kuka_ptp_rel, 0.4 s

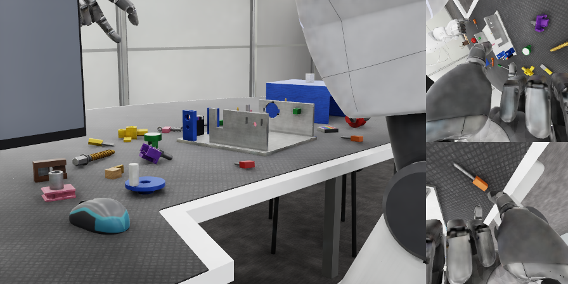R joints 130 -26 -103 131 -142 -37 -30, 181 -209 61, 8 -3 -100, -35 -94 0, 28, tips -51 -79 195, -49 -115 196, -28 -79 94, -8 -80 88, 11 -86 81. L joints 157 -55 -85 90 -47 26 19, 413 305 264, -43 -50 -75, 87 0 -49, 51, tips -54 69 193, -54 132 194, -26 85 90, -5 87 85, 13 92 75. Camera -397 926 251, 67 -72 -20, -73 -68 0

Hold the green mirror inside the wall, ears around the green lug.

R: PTP_REL {A1 -0.34, A2 -6.14, A3 2.10, A4 -0.95, A5 -0.58, A6 3.68, A7 4.76}
R: GRIP(27.8)
L: GRIP(53.9)
